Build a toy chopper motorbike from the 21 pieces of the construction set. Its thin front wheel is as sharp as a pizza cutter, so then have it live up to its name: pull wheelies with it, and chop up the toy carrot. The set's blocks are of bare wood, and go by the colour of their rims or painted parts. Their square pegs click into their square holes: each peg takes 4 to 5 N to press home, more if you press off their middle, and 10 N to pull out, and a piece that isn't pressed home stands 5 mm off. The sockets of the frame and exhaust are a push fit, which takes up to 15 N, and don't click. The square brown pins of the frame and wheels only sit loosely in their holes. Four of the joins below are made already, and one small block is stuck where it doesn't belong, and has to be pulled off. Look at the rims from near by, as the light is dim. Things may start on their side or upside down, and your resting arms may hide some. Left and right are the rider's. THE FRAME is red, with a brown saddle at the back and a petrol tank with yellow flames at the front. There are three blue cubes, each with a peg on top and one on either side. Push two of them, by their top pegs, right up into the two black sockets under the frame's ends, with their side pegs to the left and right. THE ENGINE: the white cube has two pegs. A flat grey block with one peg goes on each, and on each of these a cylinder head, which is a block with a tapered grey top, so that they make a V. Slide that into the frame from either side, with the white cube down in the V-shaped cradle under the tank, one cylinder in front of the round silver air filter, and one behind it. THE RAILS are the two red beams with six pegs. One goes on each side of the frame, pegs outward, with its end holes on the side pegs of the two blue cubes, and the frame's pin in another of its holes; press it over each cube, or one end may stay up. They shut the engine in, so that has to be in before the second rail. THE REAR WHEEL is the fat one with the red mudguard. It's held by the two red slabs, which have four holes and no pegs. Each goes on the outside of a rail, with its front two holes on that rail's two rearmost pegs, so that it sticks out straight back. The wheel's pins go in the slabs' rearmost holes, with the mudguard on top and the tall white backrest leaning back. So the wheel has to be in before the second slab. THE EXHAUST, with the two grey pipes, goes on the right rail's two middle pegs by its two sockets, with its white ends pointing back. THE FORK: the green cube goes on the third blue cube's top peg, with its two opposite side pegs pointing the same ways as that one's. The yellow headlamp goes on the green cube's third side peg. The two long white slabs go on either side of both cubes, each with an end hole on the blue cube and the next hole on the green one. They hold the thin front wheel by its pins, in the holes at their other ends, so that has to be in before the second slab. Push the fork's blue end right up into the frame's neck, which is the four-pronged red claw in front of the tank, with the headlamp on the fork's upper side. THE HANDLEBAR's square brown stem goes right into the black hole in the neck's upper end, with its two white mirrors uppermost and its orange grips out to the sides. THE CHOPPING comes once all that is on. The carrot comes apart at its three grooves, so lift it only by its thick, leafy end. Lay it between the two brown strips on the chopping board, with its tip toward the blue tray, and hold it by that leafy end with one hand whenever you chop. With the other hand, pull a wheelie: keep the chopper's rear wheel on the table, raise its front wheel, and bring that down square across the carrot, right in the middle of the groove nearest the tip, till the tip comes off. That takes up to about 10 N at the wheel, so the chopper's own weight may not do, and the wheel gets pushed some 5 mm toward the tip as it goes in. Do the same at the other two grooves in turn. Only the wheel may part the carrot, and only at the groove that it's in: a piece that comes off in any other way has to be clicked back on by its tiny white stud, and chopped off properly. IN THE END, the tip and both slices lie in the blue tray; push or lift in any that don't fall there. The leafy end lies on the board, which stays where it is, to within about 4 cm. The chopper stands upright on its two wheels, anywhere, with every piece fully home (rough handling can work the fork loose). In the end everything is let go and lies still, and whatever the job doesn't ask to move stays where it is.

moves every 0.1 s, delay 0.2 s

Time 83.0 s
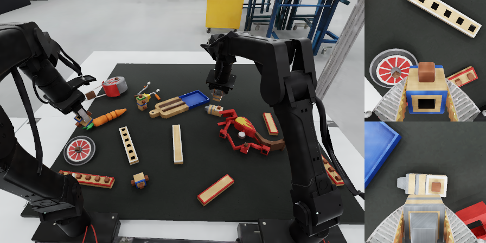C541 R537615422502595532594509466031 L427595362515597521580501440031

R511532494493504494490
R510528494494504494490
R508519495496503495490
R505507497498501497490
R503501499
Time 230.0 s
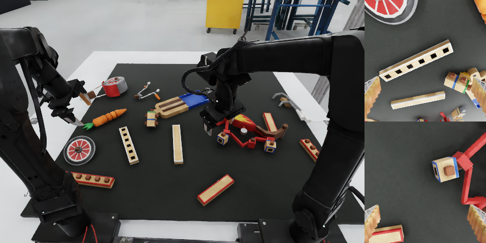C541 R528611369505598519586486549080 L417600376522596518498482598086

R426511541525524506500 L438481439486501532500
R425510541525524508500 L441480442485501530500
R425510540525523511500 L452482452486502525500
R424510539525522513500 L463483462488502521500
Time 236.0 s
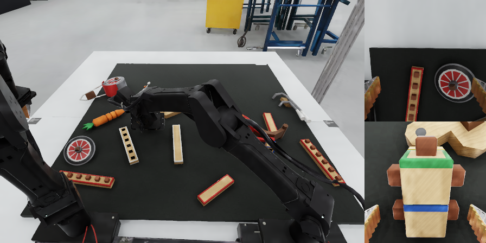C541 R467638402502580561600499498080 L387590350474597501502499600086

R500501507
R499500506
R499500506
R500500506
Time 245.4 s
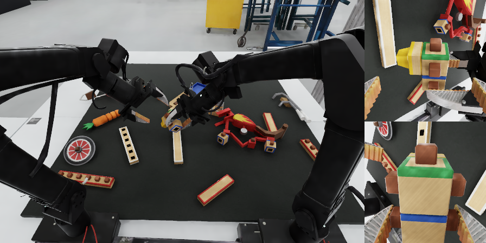C541 R493604362430572497565565540053 L481593367568571515571430505086

R498495495499498502490
R498496496
R498496496
R498495496
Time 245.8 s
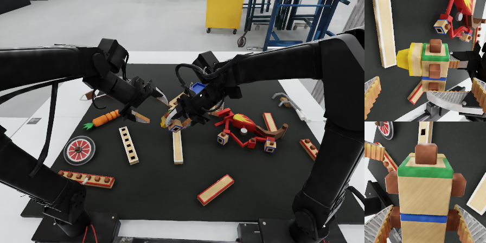C541 R493604362430571496564565540053 L481593367568571515571430505086

R498495496
R498495496
R498496496
R498495496
R499496496
R499496496
R499496496
R499496497
R499496497
R499497497
R499497497
R499497497
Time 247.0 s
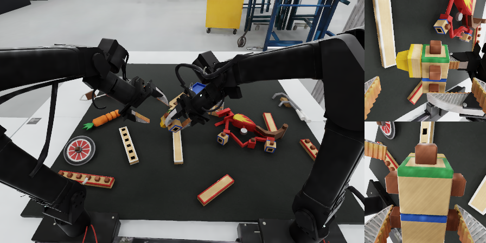C541 R493604362429571496564566540053 L481593367568571515571430505086

R499497497
R499497497
R500497498
R500498499
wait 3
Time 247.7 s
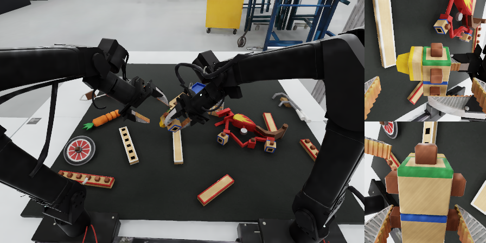C541 R493603361429570495563567540053 L481593367568571515571430505086

L505507502499501498500
L509513503498502497500
L514519504498502496500
L514522503497501496500
L512520501497500496500
L510517502497499497500
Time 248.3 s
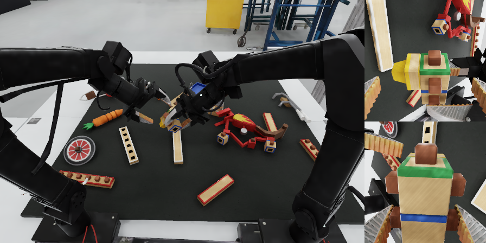C541 R493603361429570495563567540053 L485597368571570513570428503086

L509514501498499498500
L508514500
L506514498
L505514499497498500500
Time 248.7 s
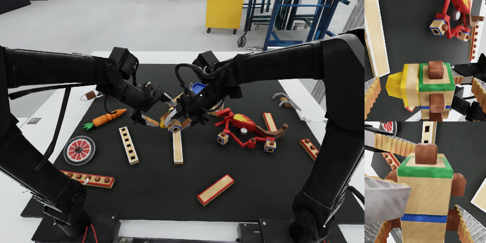C541 R493603361429570494563567540053 L488599369573568512568427502086

L505514499497498500500
L504515499497498500500
L502515498497497501500
L500513497497498501500
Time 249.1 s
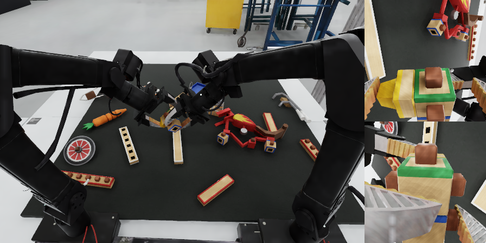C541 R493603361429570495563567540053 L491601370573567512567426502086

L499512497497498501500
L498511497497498502500
L498512496497498502500
L497511496497498502500
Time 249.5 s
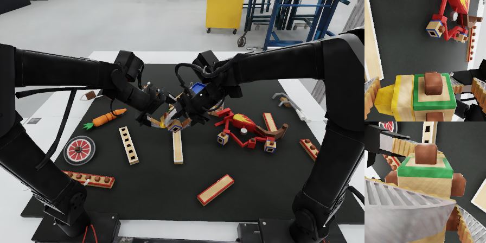C541 R493603361429570494563567540053 L491601370574566512567425502086

L497511496497498502500
L497511496497498502500
L497511496497498502500
L497511496497498502500
L497510497498499502500
L498507497
L499505498
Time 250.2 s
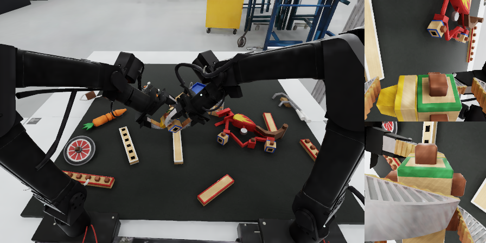C541 R493603361429571494563567540053 L491603370574567512567426504086

L499505498
L499504498
L499504498
L499504498
L499504498
L499504498
L499504498
L499504498
L499503498
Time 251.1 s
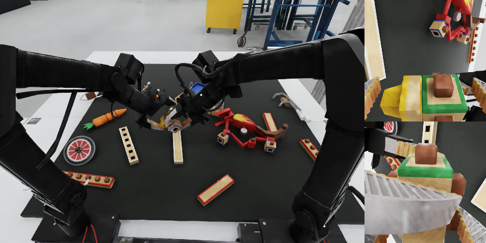C541 R493603361429570494563567540053 L491603370573567513567426505086

L500502498
L500502498
L500502498
L500502498
L500502498
L500502498
L500502498
L500501498
L500501498
L500501498
L500501498
L500501498
L500501498
L500501498
L500501498
L500501498
L500500498
L500500498
L500500498
L500501498
L500500498
L500500498499500500460
L500500498499500500460
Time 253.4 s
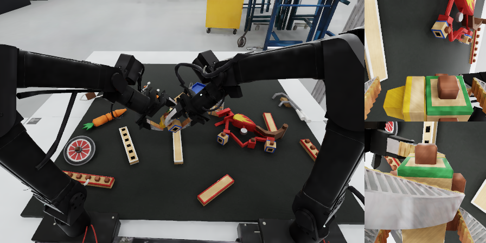C541 R493603361429570494563567540053 L491604370573568513568426505086

R501502498 L500499500499500500460
R502502498 L500499500499500500460
R502502498 L500499500500500500460
R502502498 L500498501500500500460
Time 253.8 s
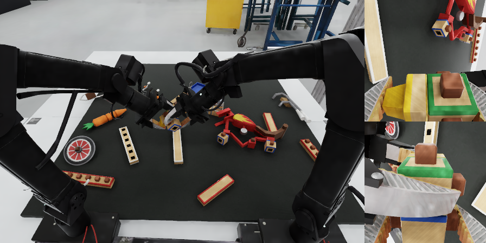C541 R492602361429570495562567541053 L491604369572568512568427505063

R501502497
R501502497
R502502498
R502502498
R502502498
R501502497
R501502498
R502502498 L500498501
R502502498
R502502498
R501502497
R502502498
R502502498
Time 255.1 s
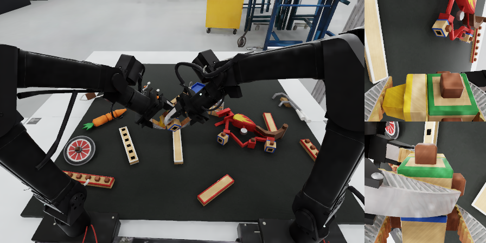C541 R492602361429570495563567540053 L491604369572568512568427504063

R502502498
R501502497
R501502497
R502502498
R502502498
R502502498
R502502498
R502502498
R502502498
R502502498
R502502498
R502502498
R501502498499500499518
R501502498499500499518
R501502498499500500516
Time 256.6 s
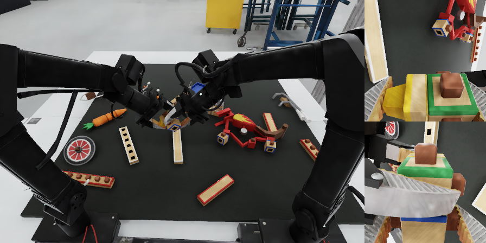C541 R492602361428570495562567540054 L491604369572568512568427504063

R501502499
R501502499
R501502498
R504498499
R507494500
R513487500
R519480501500500500500
R525474500
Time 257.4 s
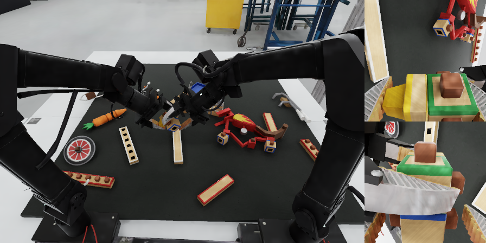C541 R493602361428570495562567541070 L491604369572568512568427505063

R528471497
R522479492
R516490488496498498500
R510499485495498498500
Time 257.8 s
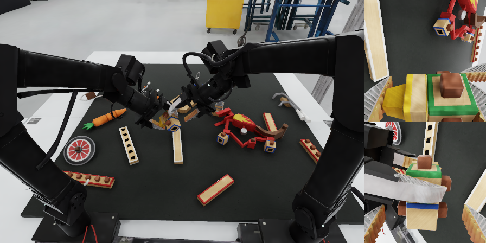C541 R499594365427568499562566542070 L491604369572569511568427505063

R508501487495499498500
R508500489495499498500
R508500489495499498500
R508500489495499498500
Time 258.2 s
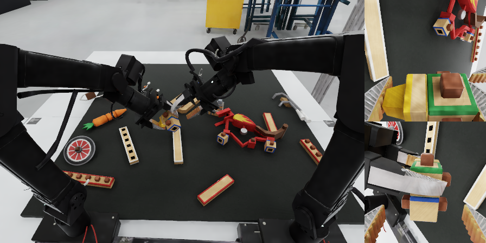C541 R499594365427569498562566543070 L491604369572568511568427505063

R507499490496499498500
R507499490496499498500
R506499491497500499500
R506498492497500499500
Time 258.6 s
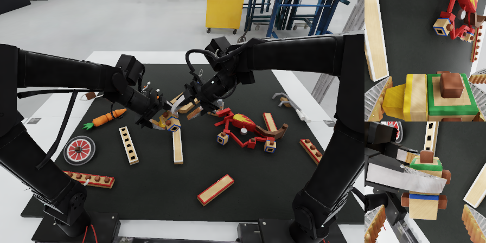C541 R500594364428569497562566542070 L491604369572568511568427505063

R505498493497500499500
R505499493497500499500
R505499493497500499500
R505499493497500499500
R505499493497500499500
R505499493497500499500
R505499494
R504499495
R502500497
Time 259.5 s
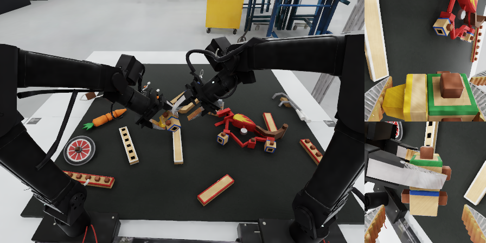C541 R500594363428569496562567542070 L491604369572568511568427505063

R501501498
R501501498
R501501499
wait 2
L493504500498498503490
L487508500496496506490
L468518499491491515490
L451528497486488524490
L432538497481485533490
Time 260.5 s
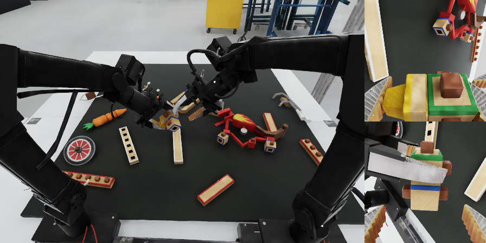C541 R501594362428570496562567541070 L490605369571570511569428507063

L422546492477485538490
L417552485472487541490
L415553479469490541490
L424547477471493536490
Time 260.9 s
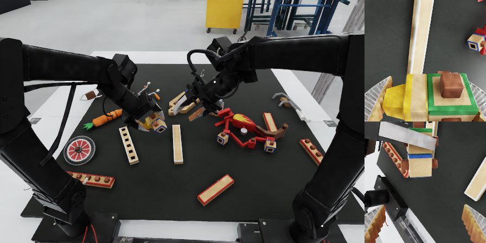C541 R501594362428570495562567541070 L473613372549587510583450526063

L433541475473496532490
L451533475479499524490
L465527478484500517490
L475520480488500512490
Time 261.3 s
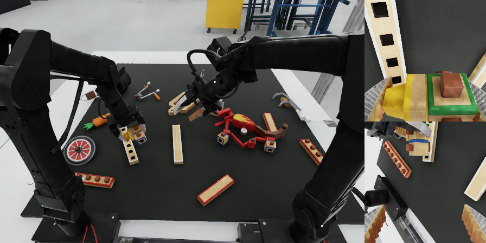C541 R501594362428570495562567541070 L457625371524597493590480539063

L480517481490500510490
L482515481490499509490
L483514481490499508490
L484514481490499508490
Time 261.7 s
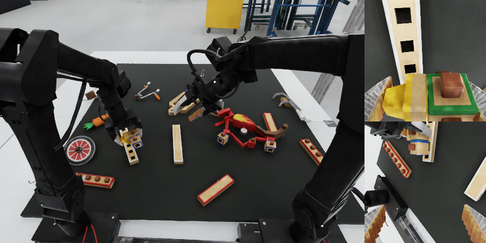C541 R501594362428570495562567541070 L455627371521597491591484539063

L484513481490499508490
L484513481490499508490
L484513481491499508490
L484513481491499508490
L484513481491499508490
L484513481490499508490
L484513481490499507490
L486511482491499506490
L487509482492499506490
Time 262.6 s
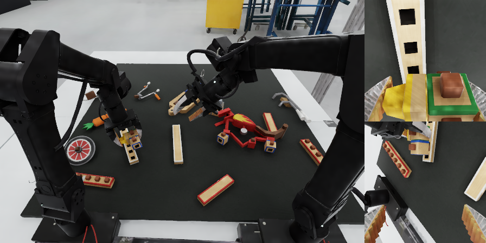C541 R501594362428570495562567541070 L454629371519598490591486539063

L488508483492500506490
L488508483492500506490
L489507484492500505490
L489507484492499505490
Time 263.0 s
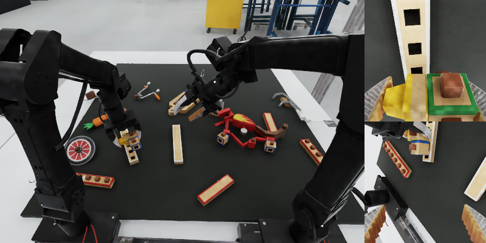C541 R501594362428570495562567541070 L454629371519598490591487539063

L489507484492499505490
L489507484492499505490
L489507484492499505490
L489507484492499505490
L490507484492499504490
L493505486494500503490
L496502490496500502490
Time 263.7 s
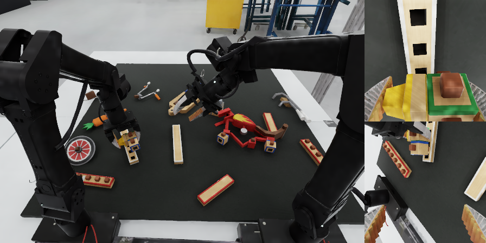C541 R501594362428570495562567541070 L452630369516598487591490540063

L498501494
L498500495
L499500495
L498502494
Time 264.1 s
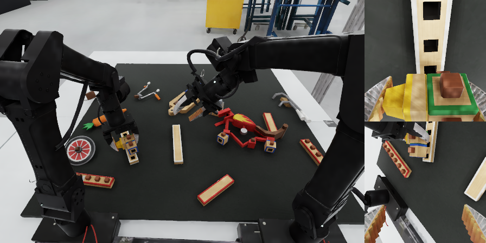C541 R501594362428570495562567541070 L451631368515598485591492540063

L497505493497500501490
L497507493496500502490
L497508494497500502490
L497506496
L498503497
L499502499
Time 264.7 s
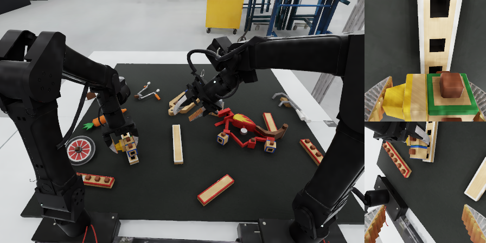C541 R501594362428570495562567541070 L451633366514597482591494541063

L499502499
hold
hold
hold
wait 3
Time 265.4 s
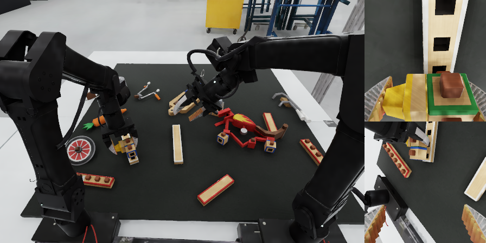C541 R501594362428570495562567541070 L450633366513597482591495541063

hold
hold
hold
L501501502
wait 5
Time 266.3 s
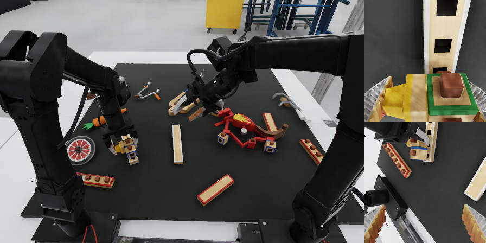C541 R501594362428570495562567541070 L450634366513597482591495541063

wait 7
L500502499
L499504499498500500490
L499506497497500500490
L499507496496500501490
L499506496497500501490
L499507496496500501490
L499509495496500501490
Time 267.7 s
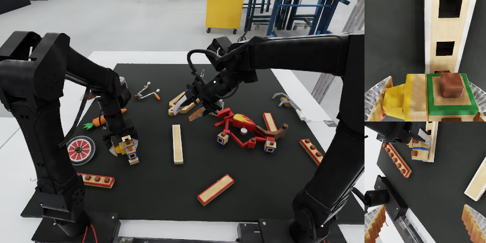C541 R501594362428570495562567541070 L450635365513597480591496541063

L498510494495500501490
L498512493494500501490
L498514492493500501490
L496517491494500502490
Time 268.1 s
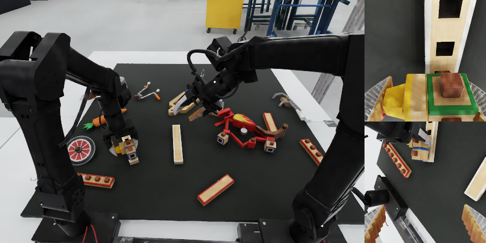C541 R501594362428570495562567541070 L450635365513597479591497541063

L495521490494500503490
L493524490495501504490
L500500500500500500490
hold
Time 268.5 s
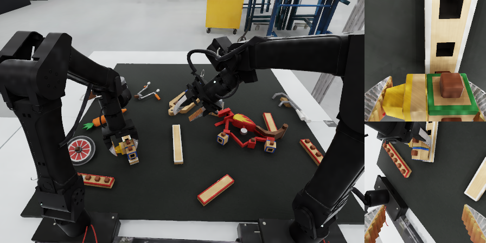C541 R501594362428570495562567541070 L450635365513597478591497541063

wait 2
L500503500
L500504500
L500506500
L500507500
L500509500
L500510500
L499512500
L499513500
L500515500
L500517500
L500517499
L500517500
L500517500
L500517500
L500516500
L500516500
L500516500
L500515500
L499515500
L499515500
L500515500
L500515499
L500515499
L499515499
L499515500
L499515500
L500515500
L500515500
L500515500
L500515500
L501515500
L501514500
L501514499
L500514499
L499514499
L499514499
L498514498
L498515499
L498515499
L498515499
L498515499
L498515500
L498515500
L498515500
L499515501
L499515501
L499515501
L500515501
L500514501
L501514501
L501514501
L501514501
L501514501
L501514500
L500514500
L500514500
L499514499
L499514499
L499513499
L499514498
L498514499
L498514499
L498514499
L498514499
L498514500
L498514500
L498514501
L498515501
L499515502
L499515502
L500514502
L500514502
L500514502
L501513502
L501513502
L501513502
L501513502
L501513502
L500513502
L500513501
L500513501
L499513501
L499514501
L499514501
L499514501
L499514501
L498514501
L498514501
L498514502
L498515502
L499515502
L499514503
L499514503
L499514503
L500514503
L501513503
L501513503
L501513503
L501513503
L501513503
L501513503
L501513503
L500513503
L500513502
L499513502
L499513502
L499513502
L499514502
L499514502
L499514502
L499514502
L498514502
L498514503
L499514503
L499515503
L499514504
L499514504
L500513504
L500513504
L501513504
L501513504
L501513504
L501513503
L501513503
L501513503
L501513502
L500513502
L500513502
L499513501
L499513501
L499514501
L499514501
L499514500
L498515500
L498515501
L498515501
L498516501
L498516502
L499516502
L499516502
L499516503
L500515502
L500515502
L501515502
L501515502
L501514502
L501514501
L501514501
L500514501
L500514500
L499514500
L499514500
L499515499
L499515499
L499515499
L498515499
L498515499
L498515500
L498516500
L498516500
L498516501
L498516501
L499516501
L499516502
L499516502
L500516502
L500516502
L501516501
L501515501
L501515501
L500515500
L500500500
hold
L500500502
L500499502
L500498502
L500498502
L500498502
L500498502
L500498501
L501498501
L501498501
L500498502
L500498502
L500498502
L500498501
L500498502
L500498501
L501498501
L501498501
L500498501
L500498502
L500498502
L500498502
L500498501
L500498502
L500498501
L500498501
L501498501
L501498501
L500498501
L500498502
L500496502
L500493501
L501493502503500500490
L501493502506501500490
L501493502506501500490
L500493502505500500490
L501493502504500500490
L501494501503500500490
L501494500503500500490
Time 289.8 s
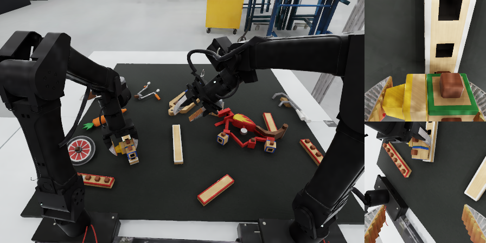C541 R501594362428570495562567541070 L450635366513597480591497541063

L501494500503500500490
L501493500
L501493500
L501493500
L501493500
L501493499
L501494499
L501497499
hold
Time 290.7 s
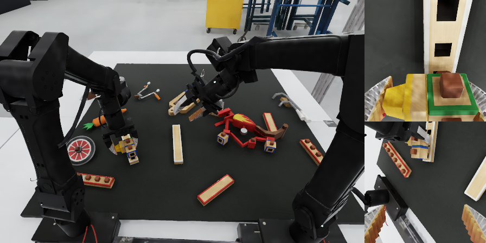C541 R501594362428570495562567541070 L450634366513597482591496541063

hold
hold
hold
hold
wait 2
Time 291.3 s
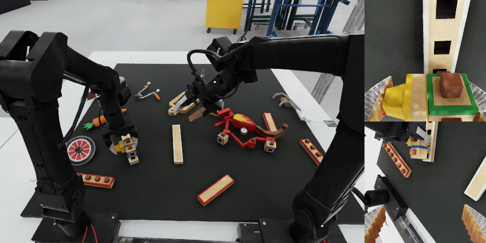C541 R501594362428570495562567541070 L450634366513598482591496541063

hold
hold
hold
hold
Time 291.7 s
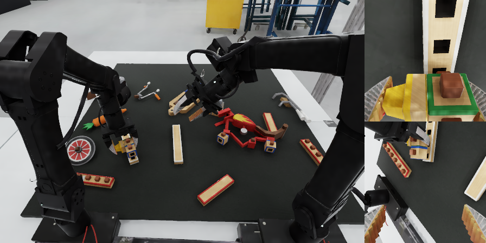C541 R501594362428570495562567541070 L450633366513598482591496541063

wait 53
L500502499
L500504498498500500490
L499506498497500501490
L499507497496500501490
L499509496495500501490
L499511495494500501490
L499513494493500501490
L499514494493500501490
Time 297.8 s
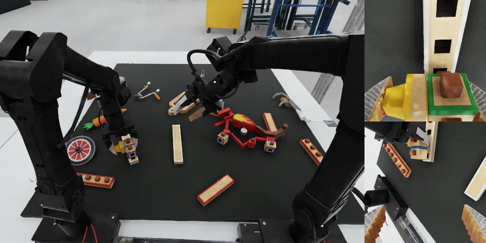C541 R501594362428570495562567541070 L450634366512597481591496541063

L499513494493500501490
L498514494493500501490
L497515495494500502490
L495515495495500503490
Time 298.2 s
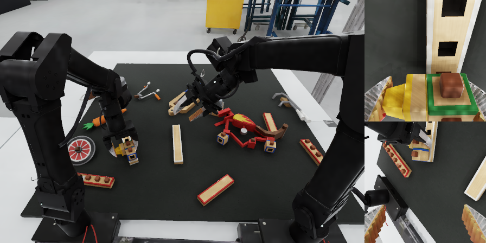C541 R501594362428570495562567541070 L450636364512597477591498541063

L494518494495500504490
L492521494495501505490
L490524493495501506490
L488526492495501507490
L487527491495501508490
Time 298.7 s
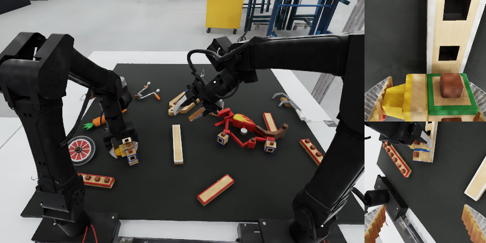C541 R501594362428570495562567541070 L450637364512597477591499541063

L486528490495501508490
L500500500500500500490
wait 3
R508500499501503498500 L499501499500500500518
R516500499501505496500 L499501500500500500518
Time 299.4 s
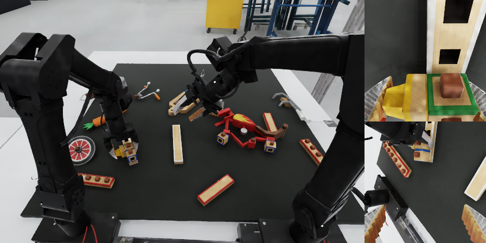C541 R501594362428570495562567541070 L450638364511597477591499541063

R538501498503512491500 L499499500500500500517
R557501498504518486500 L499495501
R573503497505523481500 L500486505500501500500
R579504497504525478500 L500476509501502500500
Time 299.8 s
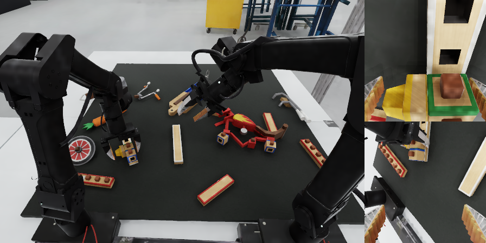C541 R509593361432573502568563537070 L450638364511597477591499541080

R583509495502526475500 L507463521504508499500
R586512493500527474500 L512454530507513498500
R588513491498526473500 L522452539510521498500
R589513490496526473500 L528455544512527497500
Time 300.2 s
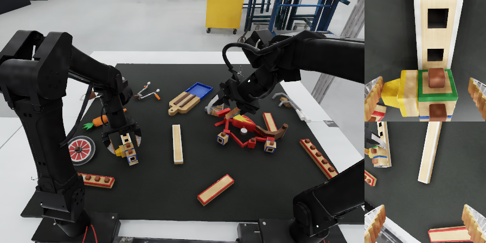C541 R530592361447582520584549523070 L451632369511598481592497538080

R589512489495525472500 L533464548512532498500
R589512487494523472500 L534475550511534500500
R585510485492520473500 L534491552511536502473
R581508484492519474500 L535499554513537503473
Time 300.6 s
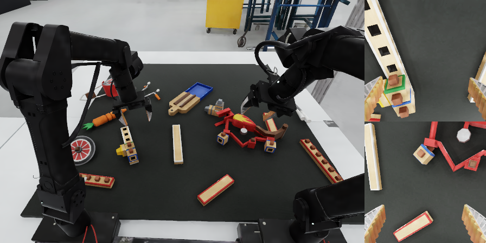C541 R559593360477592530596527492070 L464615389513599500599487508080

R563505486493513478500 L535508557515537503485
R548502489494509482500 L536514561516537503500
R529500493496504488500 L535522562517535503500
R519499495497502491500 L535527562518534503500
